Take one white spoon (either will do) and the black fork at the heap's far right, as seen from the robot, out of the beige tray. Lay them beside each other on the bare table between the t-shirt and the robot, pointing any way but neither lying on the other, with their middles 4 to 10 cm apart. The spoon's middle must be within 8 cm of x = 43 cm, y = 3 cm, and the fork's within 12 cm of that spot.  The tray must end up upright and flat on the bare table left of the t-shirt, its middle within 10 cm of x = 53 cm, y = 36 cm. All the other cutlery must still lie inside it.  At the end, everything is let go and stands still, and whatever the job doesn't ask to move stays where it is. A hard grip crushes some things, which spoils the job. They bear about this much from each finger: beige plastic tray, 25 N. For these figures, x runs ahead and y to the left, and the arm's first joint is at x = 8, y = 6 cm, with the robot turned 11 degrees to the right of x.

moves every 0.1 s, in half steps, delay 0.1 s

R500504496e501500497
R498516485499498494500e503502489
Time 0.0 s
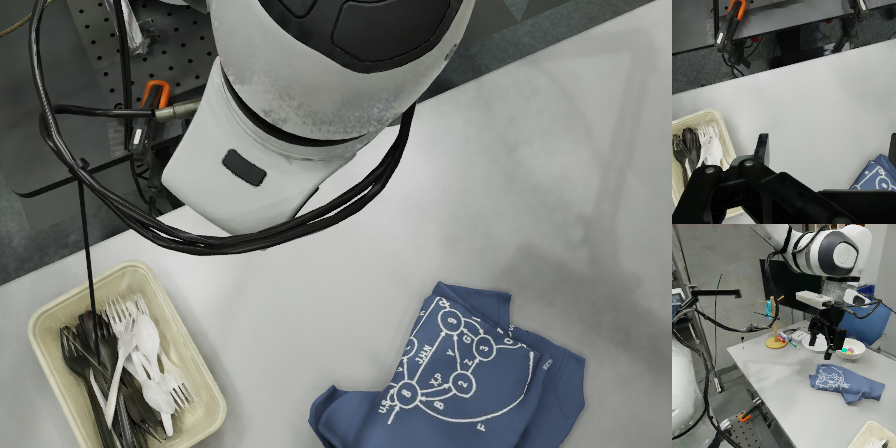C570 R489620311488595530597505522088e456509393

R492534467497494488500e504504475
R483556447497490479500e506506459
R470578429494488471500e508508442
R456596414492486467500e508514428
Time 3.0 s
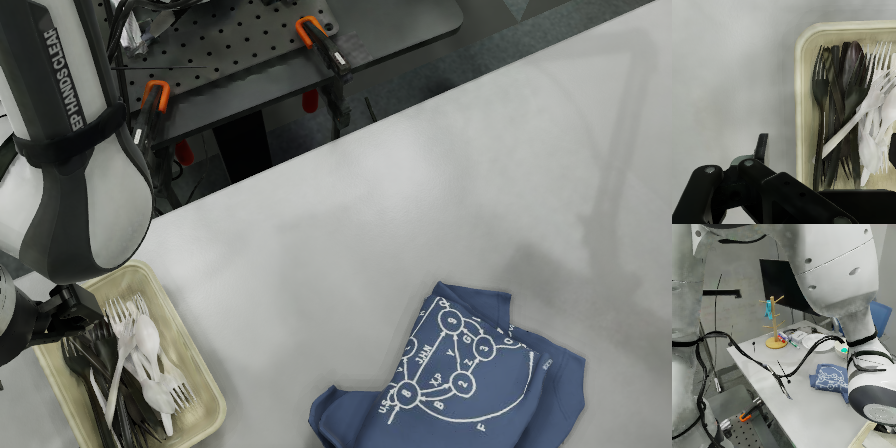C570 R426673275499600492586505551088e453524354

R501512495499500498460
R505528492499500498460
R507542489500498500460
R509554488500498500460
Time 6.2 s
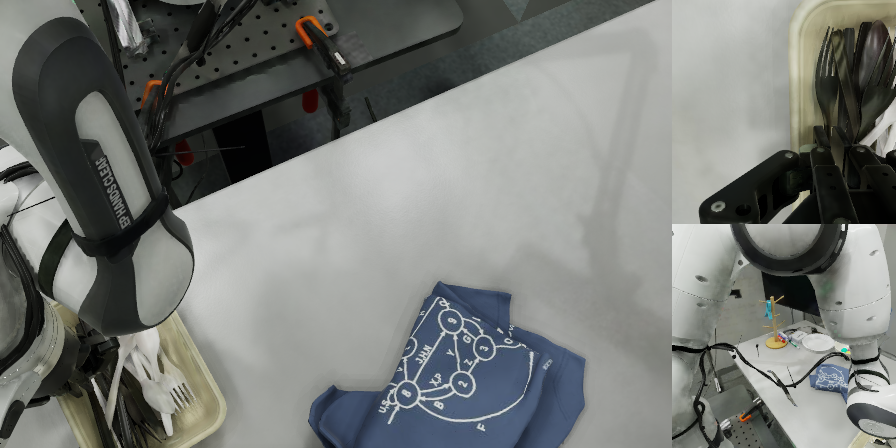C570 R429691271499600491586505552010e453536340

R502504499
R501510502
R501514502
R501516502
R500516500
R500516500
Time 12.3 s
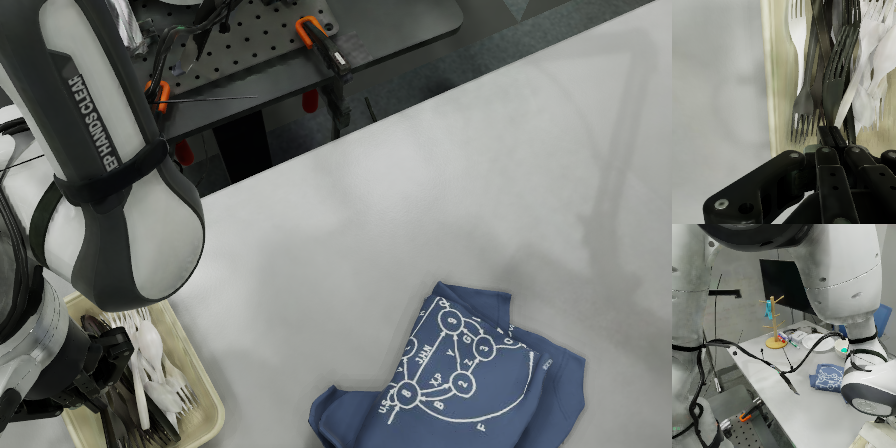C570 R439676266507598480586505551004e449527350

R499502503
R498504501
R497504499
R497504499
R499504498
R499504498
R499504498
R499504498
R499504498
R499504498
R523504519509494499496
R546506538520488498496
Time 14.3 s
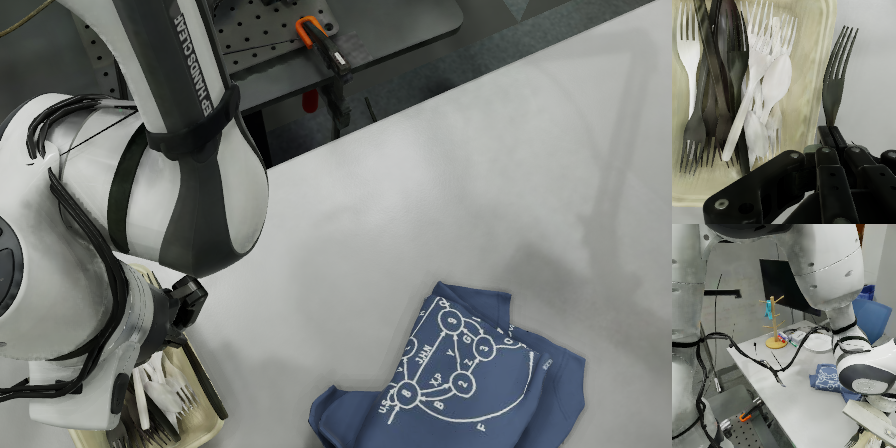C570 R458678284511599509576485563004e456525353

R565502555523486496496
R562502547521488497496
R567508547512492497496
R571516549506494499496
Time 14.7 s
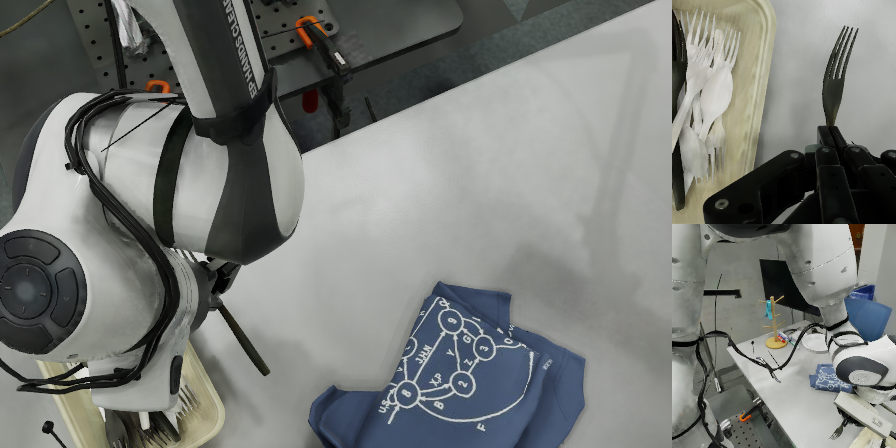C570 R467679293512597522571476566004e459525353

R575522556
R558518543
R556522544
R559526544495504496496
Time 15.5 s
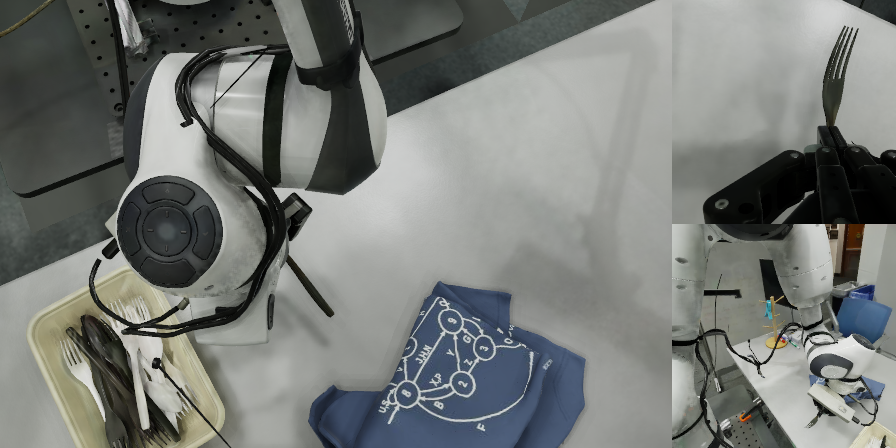C570 R483686310511596527569473567004e465525354

R535538521495504499496
R526540508
R521538499496504498496
R518538494496504498496
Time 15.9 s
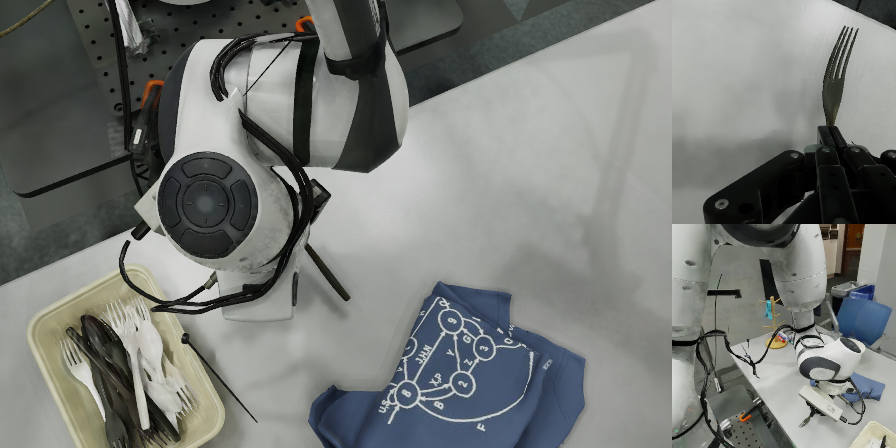C570 R487690315511596526569474567004e467526353

R517536493496504498496
R517534490495502496496
R518532487495502496496
R520532486495502496496
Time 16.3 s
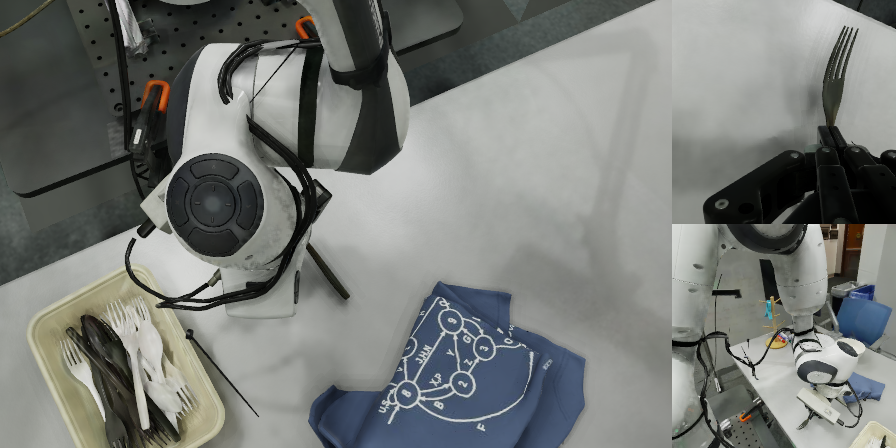C570 R487694316510596526570474567004e468528350

R519530484495502496496
R518526483495502496496
R518520483495502496496
R518516483495502496496
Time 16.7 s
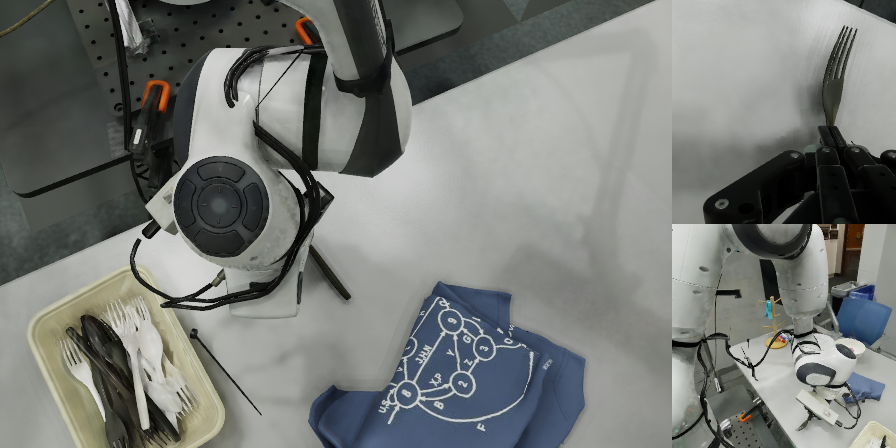C570 R487696317510596526570475567004e468530349

R516516484495502496496
R516516484497502495496
R516514484497502495496
R516514484497502495496
R516514484497500495496
R514514485497500495496
R515514486497500495496
R515514486497500495496
R515514486497500495496
R515514486497500495496
R515514486497500495496
R511514487497500495496
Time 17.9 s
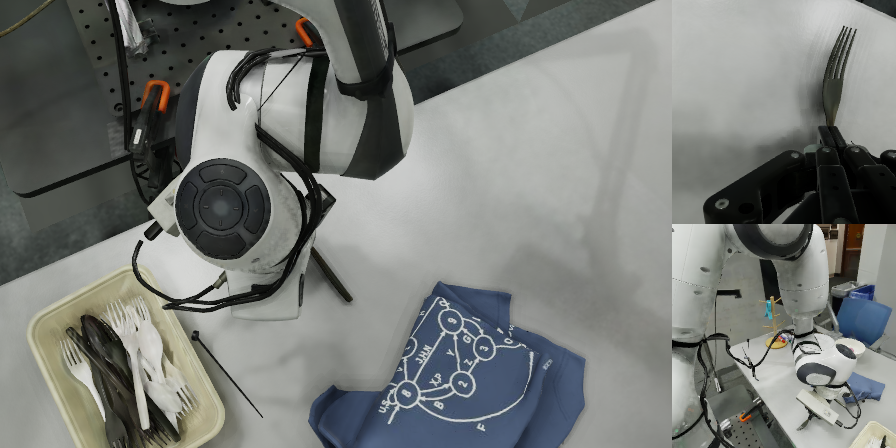C570 R488696316510596526570474567004e469530348

R506512490
R500508493
R500504496
R498502497
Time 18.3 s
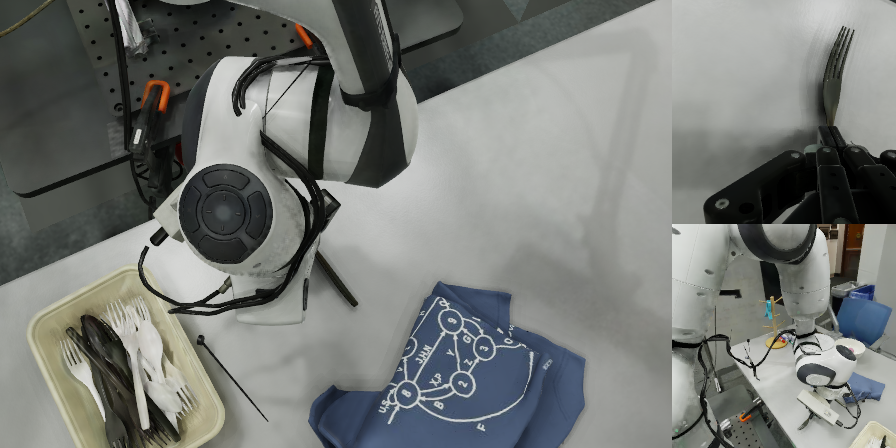C570 R489698315512596525570474567003e469532347

hold
hold
hold
R499502498498500501514
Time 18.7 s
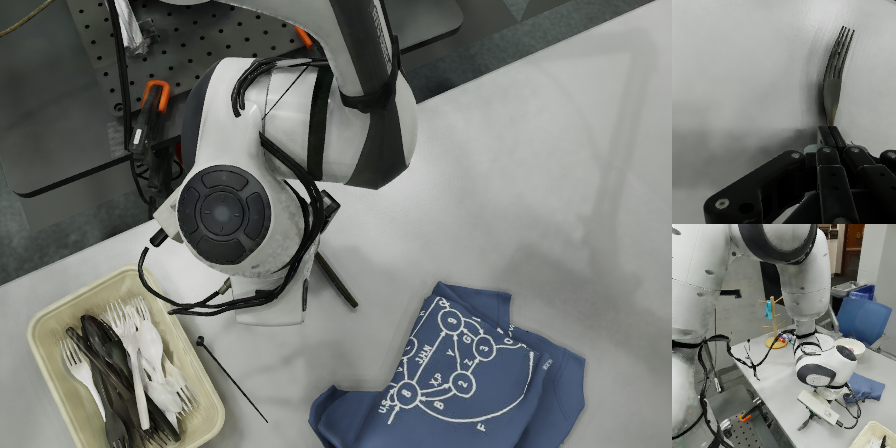C570 R489698315512596525570474567003e469532347

R499502498498500501513
R500500500500500500511
R500498500
hold
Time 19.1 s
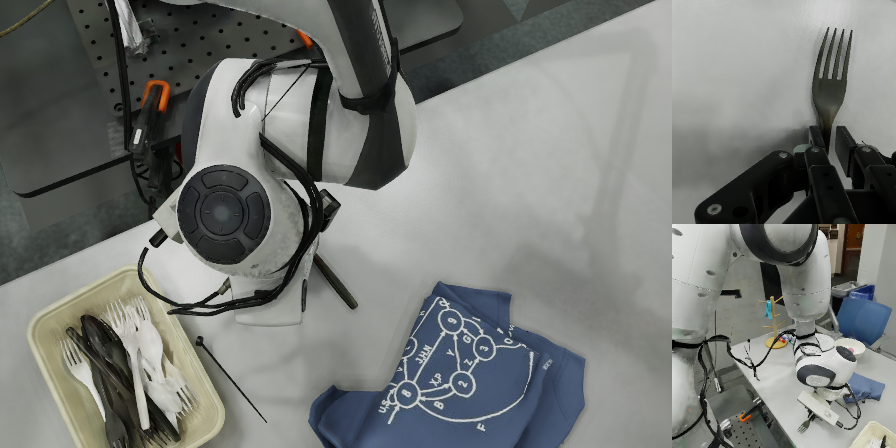C570 R489698314512596525570474567016e469532346

R500496500
R500496500
R500496500
R500496500
R501496502
R501496502
R501496502
R489452490
R479410480
R461400461
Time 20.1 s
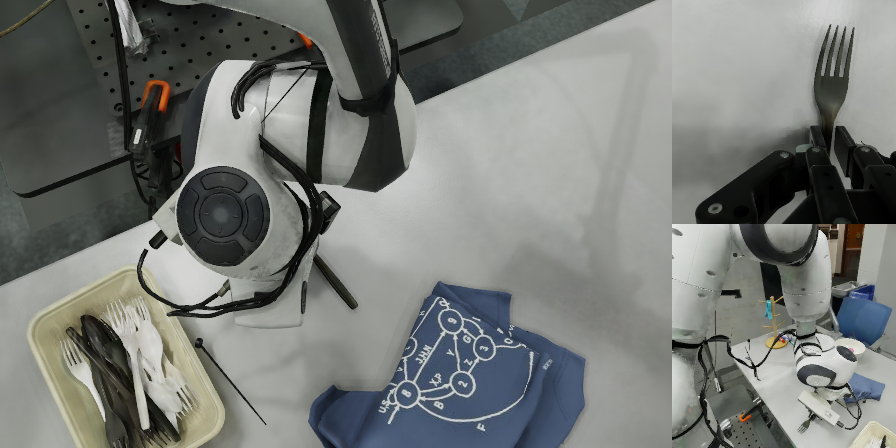C570 R489698313512596524570474567015e468531347

R443404447
R435420445
R430442444
R429460442
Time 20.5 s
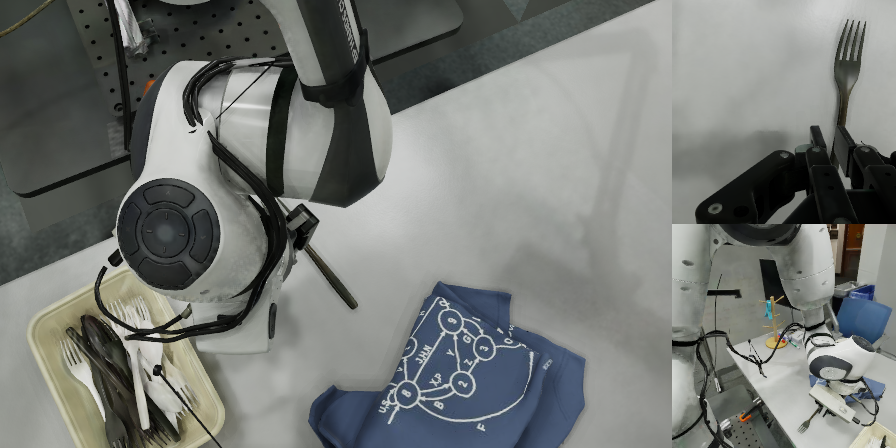C570 R483686304514596523570474566015e464526352

R428468440
R444476456
R443482455501502506500
R439488452500506507500
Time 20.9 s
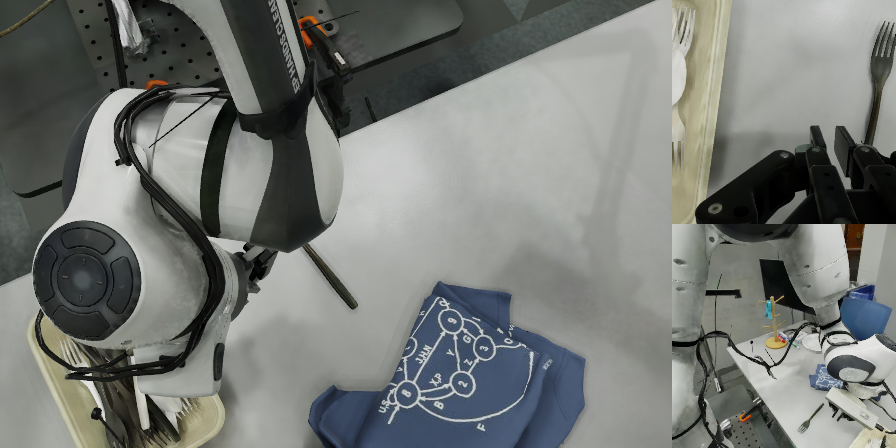C570 R473682295514596522571475566015e461525352

R441492456498508508500
R436496454494520513500
R431500454490530518500
R448502468491526517500
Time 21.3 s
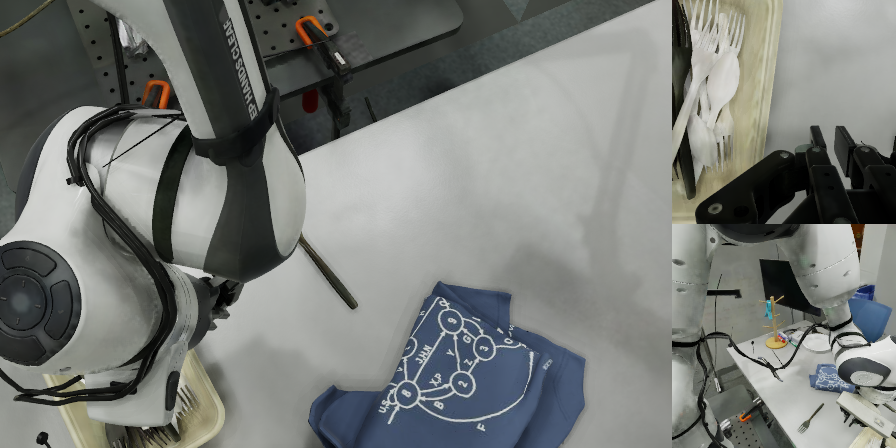C570 R465680288513598518575479562015e459526351

R451504468490528518500
R457504470490530518500
R455504471488530519500
R468504482491522517500
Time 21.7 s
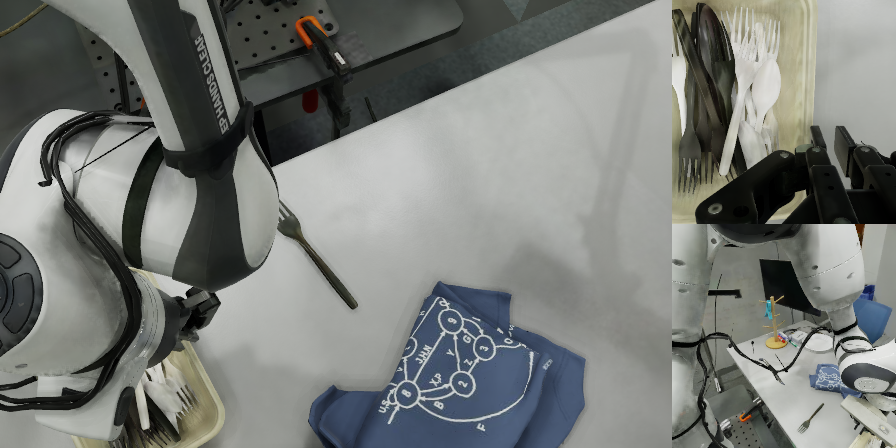C570 R458680282510599510584486552015e458527351

R473504486492518514500
R478504490494518513500
R476502491494516513500
R477502493494516513500
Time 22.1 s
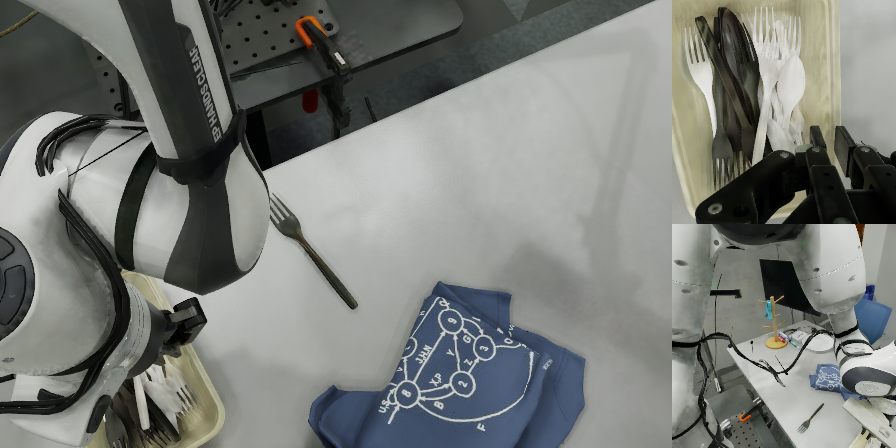C570 R454681279507600505589492545015e459527350

R480502493495514512500
R481502495495514512500
R481500495494514510500
R484500496494512510500
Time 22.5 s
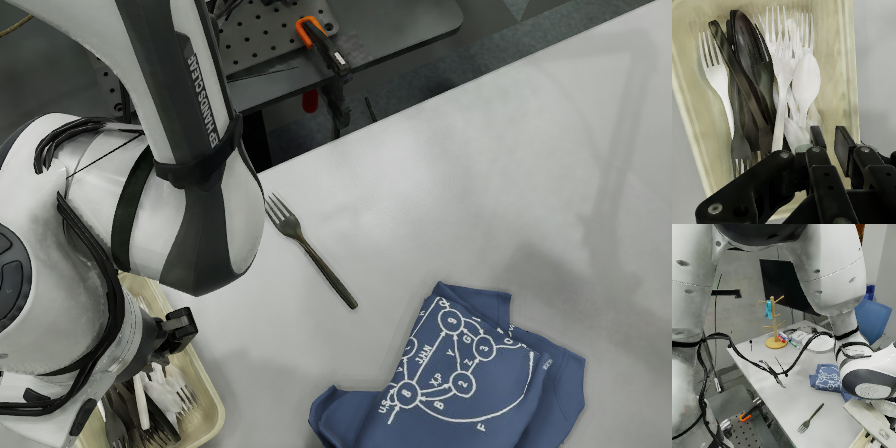C570 R451681277504600502592495539015e459528349

R488500500496508509500
R493500504498506508500
R497500506500504507500
R500498507500504507500
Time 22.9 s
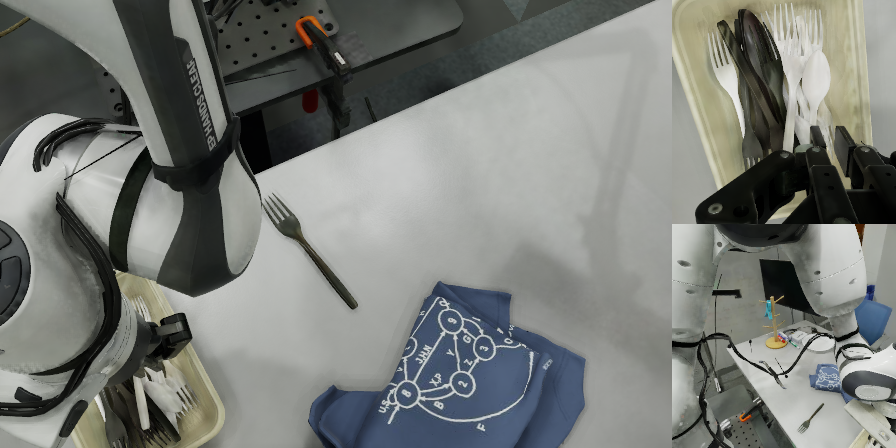C570 R449681276503600500593497536015e460528349

R499498505500504507500
R497498506500504507500
R497498506501504506500
R497498506501502506500
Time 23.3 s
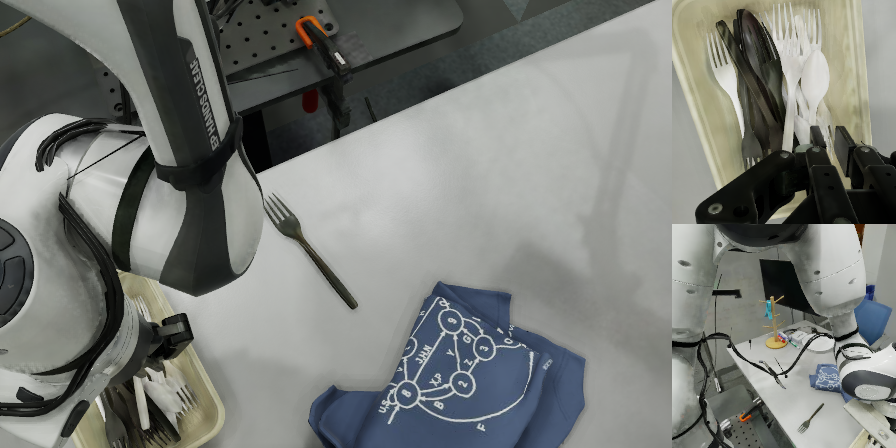C570 R450681276503600500593498536015e460528349

R497498506501502506500
R497498506501502506500
R497498506501502506500
R497498506501502506500
R500498507
R501500506
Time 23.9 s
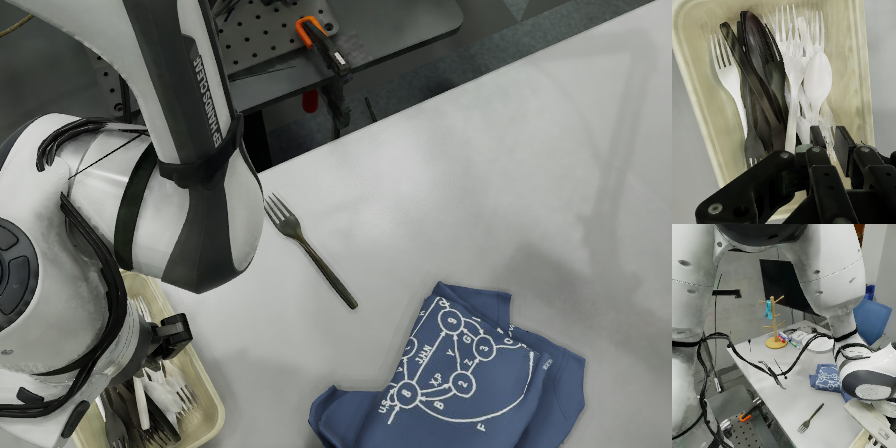C570 R449681276501600500593499536015e460528349

R500500504
hold
hold
hold
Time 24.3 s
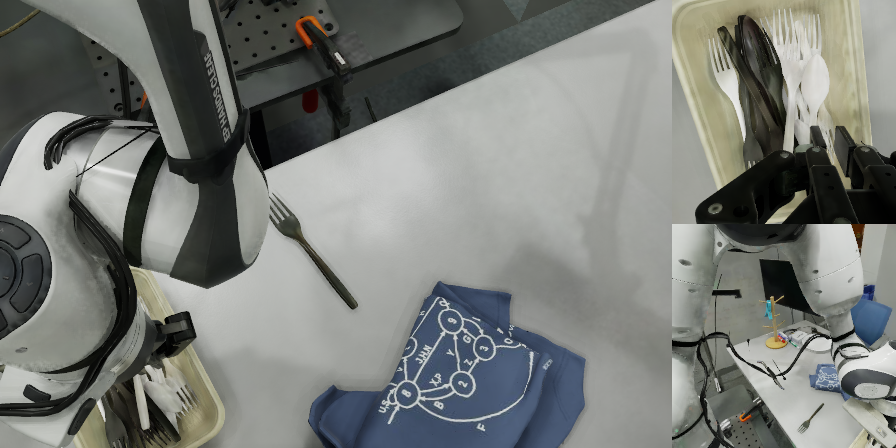C570 R449681276500600501594500535015e461528349

hold
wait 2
R501518497497502499500
R501538495497504499500
R503538494
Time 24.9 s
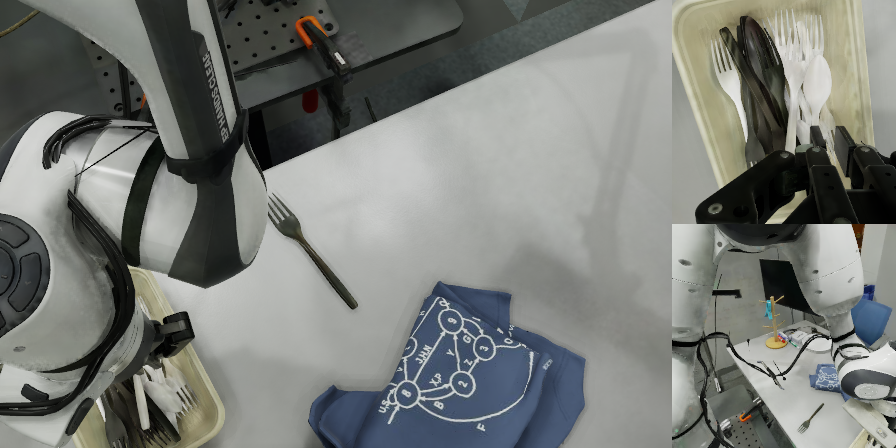C570 R449682276499600500594501535015e461528349

R506548490
R508548486501506497500
R508546482500506496500
R507534480500506496500
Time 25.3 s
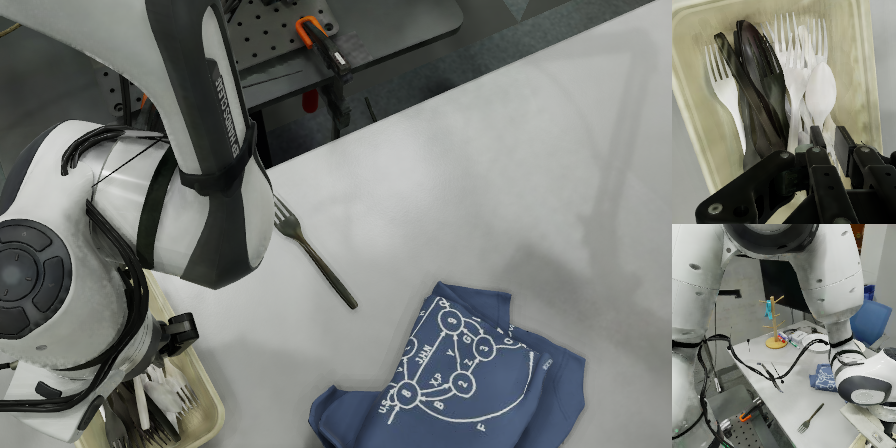C570 R449687277498600501594502534015e462531346

R507528480499504494500
R505524481497504495500
R506522483497504495500
R507524484
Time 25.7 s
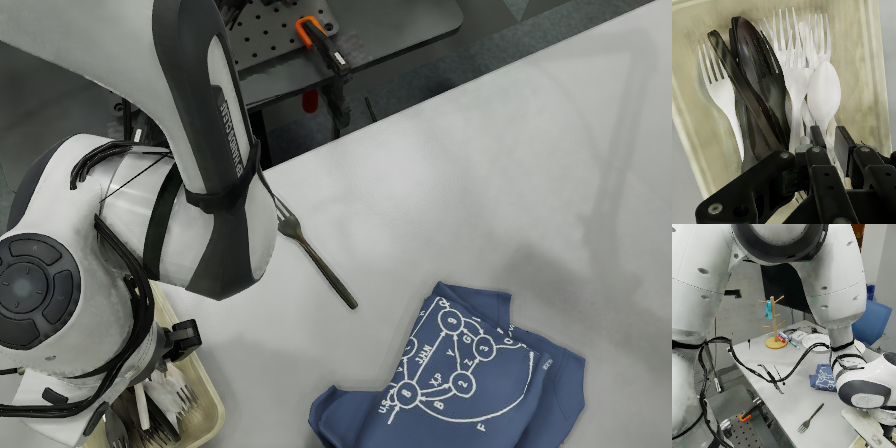C570 R449690277498600501594502533015e462534343

R508524486
R507526484
R507526484
R505526485
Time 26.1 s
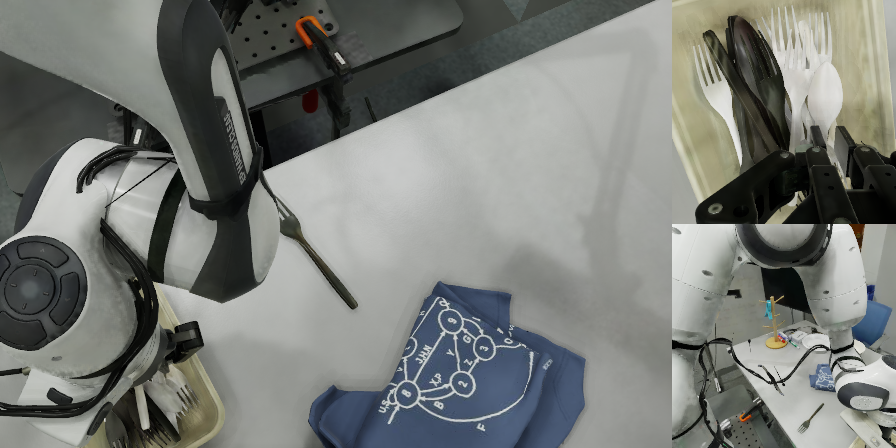C570 R449693277498600501594502533015e462535342

R505522485
R505516485
R507512484
R507508484
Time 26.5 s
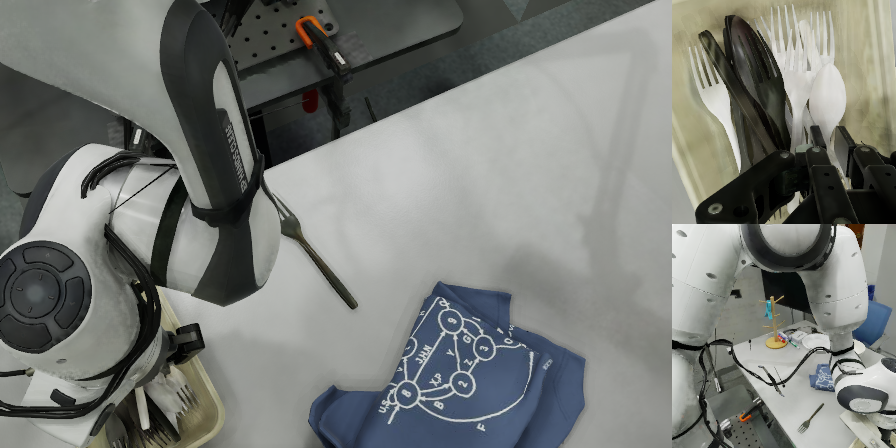C570 R448695277497600501594502533015e462537341

R508508486
R506508487
R506508487
R506508487
R506508487
R506508487
R505508488
R502506492
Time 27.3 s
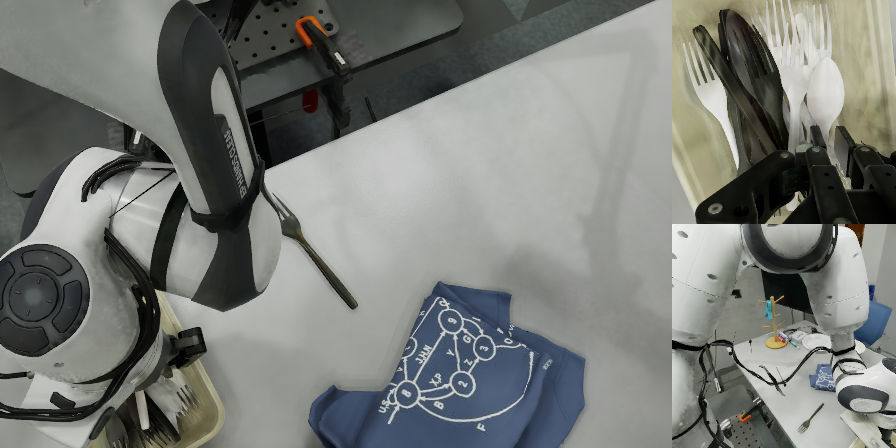C570 R449695276499600500595501531015e462537340

R500504496
hold
hold
hold
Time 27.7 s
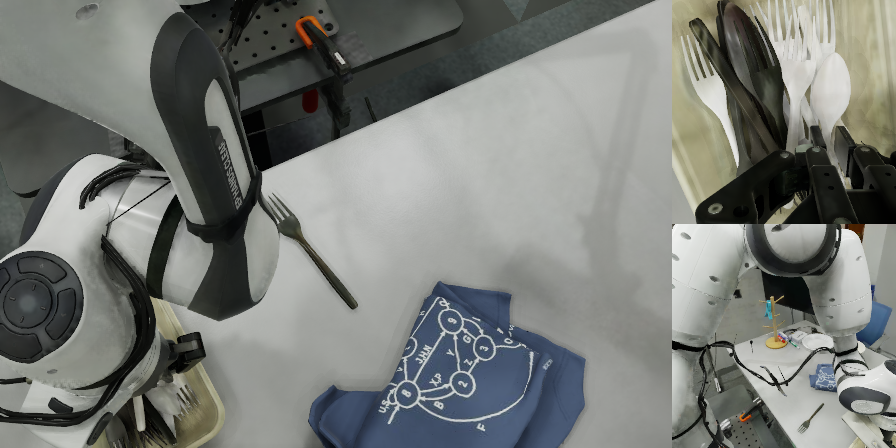C570 R449696275500600500595500532015e461538339

hold
hold
R501498502500498500484
R501498502500500500484
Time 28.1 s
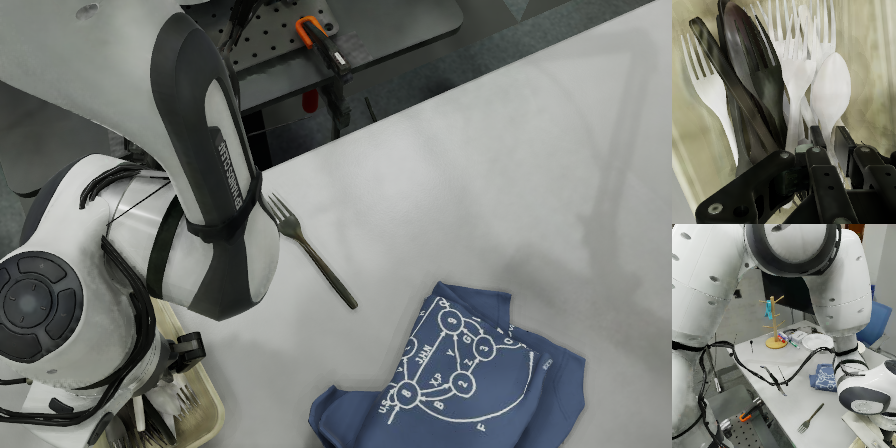C570 R449696275500600500595500532014e461538339

R501498502500500500488
R501498502500500500488
R501498502500500500488
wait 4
R498490513512494505490
R496480525524490509490
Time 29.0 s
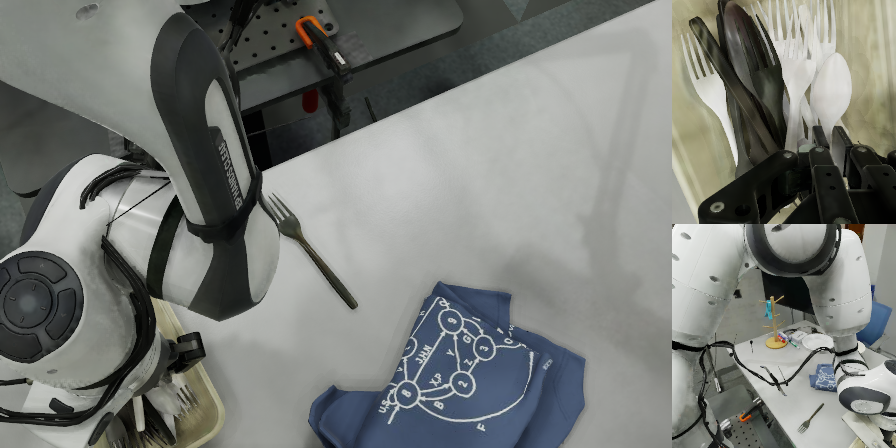C570 R449696275500600500595500532012e462538339

R490474538530486512490
R485468546531486514490
R481466551528488516490
R476466554528488516490
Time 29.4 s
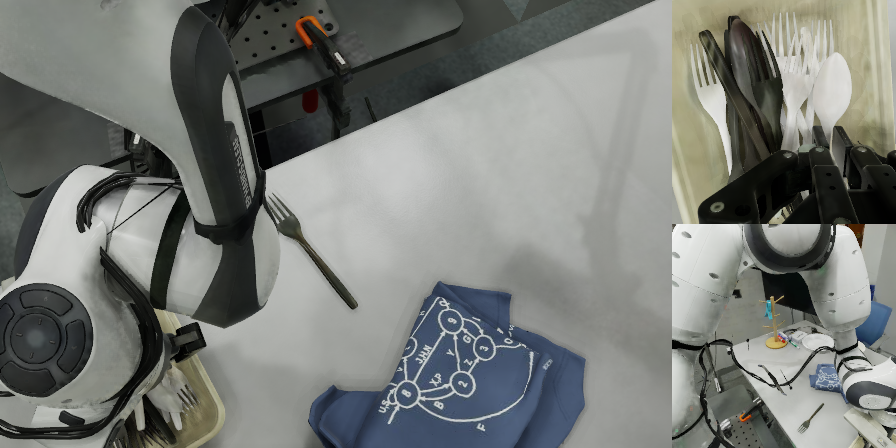C570 R449694279496599512592499540012e465537340

R474464555526490517490
R472462556526490517490
R477448548517490513490
R485434541508490509490
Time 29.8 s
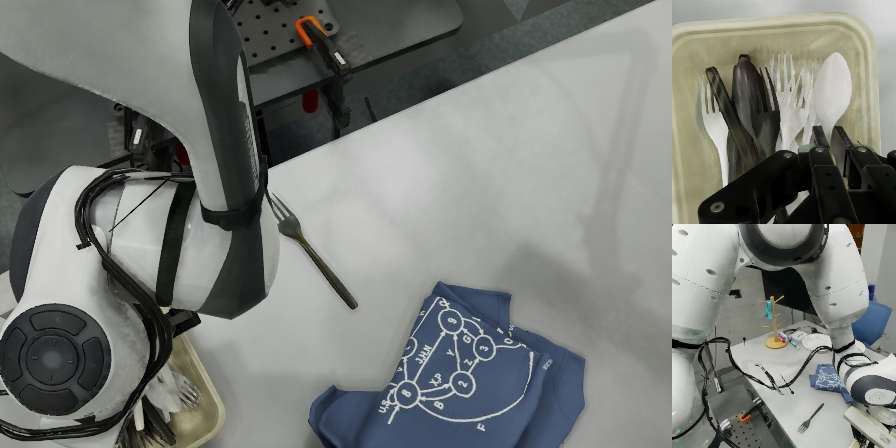C570 R446692285490597522588498547012e467536342

R493414539497492502490
R499398542489492497490
R499412538489494497490
R499436533492494498490
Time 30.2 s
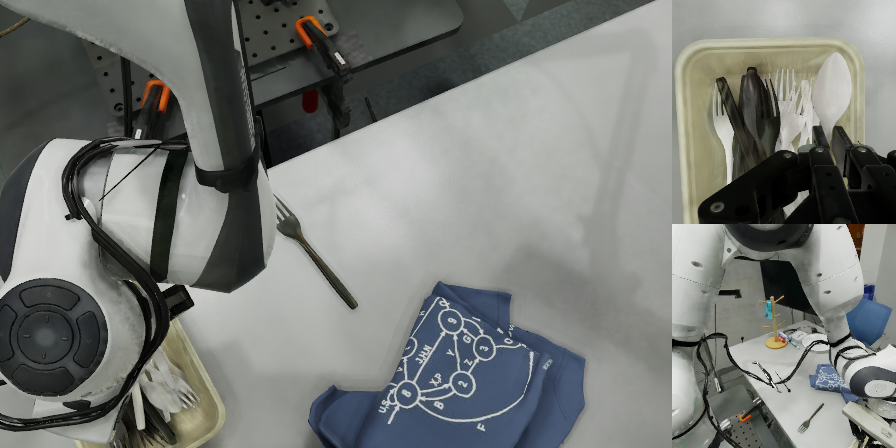C570 R446684287489597520586499551012e466530348

R498460529
R495480524
R492488518
R492490514
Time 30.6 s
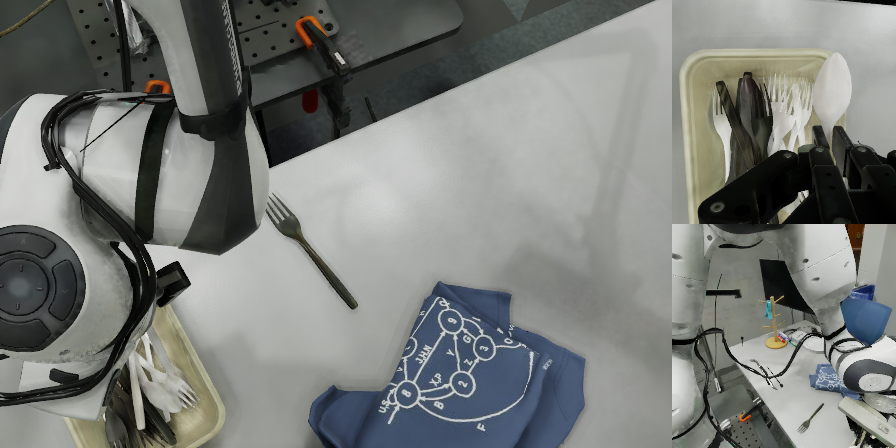C570 R447679290491598518585498552012e464525353

R491490512
R492488510
R492488510
R492488510
R492488510
R492488510
R494488510
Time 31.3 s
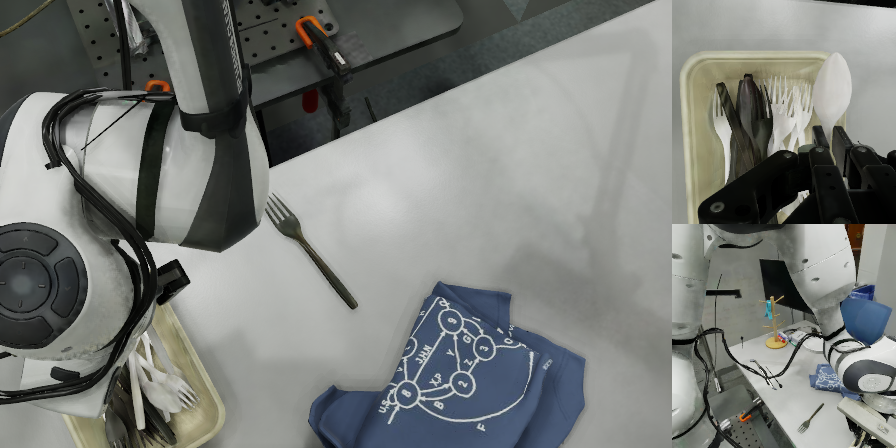C570 R446679290490598518585499553012e464525354

R496490509
R500492507
R500496504
hold
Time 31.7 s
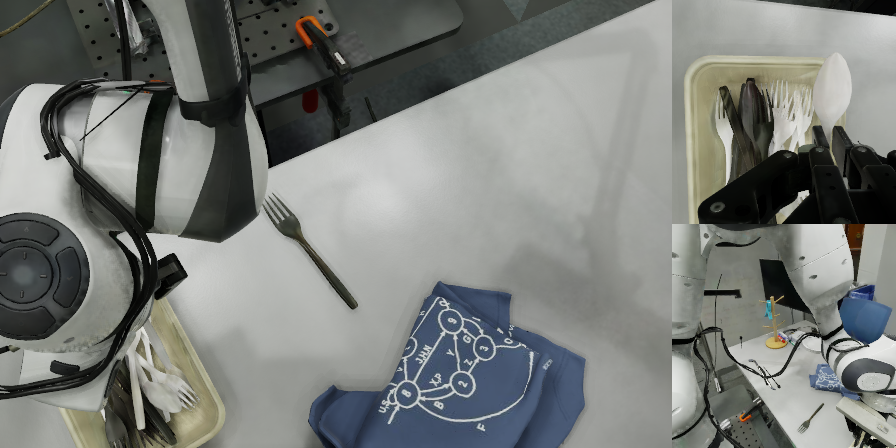C570 R446678291489598518584499554012e464524355

hold
hold
R527500510496498498490
R556504520492494495490
R581506531489488493490
